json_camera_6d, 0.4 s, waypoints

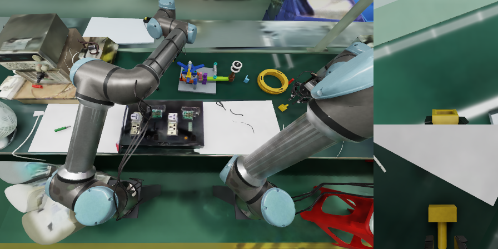R 603 -136 795, -14 45 88, -50 -80 33, 24. L -94 -446 935, 0 39 92, 93 33 -14, 26. Camera 753, 0 -38 -93
{"right": {"position": [0.603, -0.136, 0.795], "rotation": [-0.851, 0.397, -0.344, -0.505, -0.799, 0.327], "gripper": 0.024}, "left": {"position": [-0.094, -0.446, 0.935], "rotation": [0.356, -0.862, 0.361, 0.934, 0.330, -0.135], "gripper": 0.026}}

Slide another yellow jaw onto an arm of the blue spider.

{"right": {"position": [0.604, -0.136, 0.795], "rotation": [-0.850, 0.398, -0.344, -0.506, -0.798, 0.326], "gripper": 0.024}, "left": {"position": [-0.088, -0.435, 0.904], "rotation": [0.805, -0.547, 0.228, 0.593, 0.743, -0.312], "gripper": 0.000}}
